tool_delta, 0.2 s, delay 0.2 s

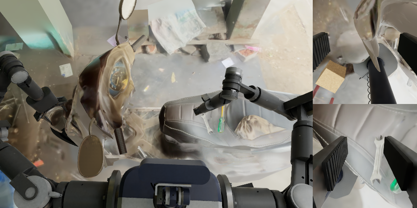R 211 1060 459, -10 96 25, 93 0 38, 43. L -433 997 409, 0 100 0, 78 0 62, 74. Camera 1623, 0 91 42, 100 0 0

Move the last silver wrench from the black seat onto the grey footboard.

R473484537499500497501 L500500500500500500500
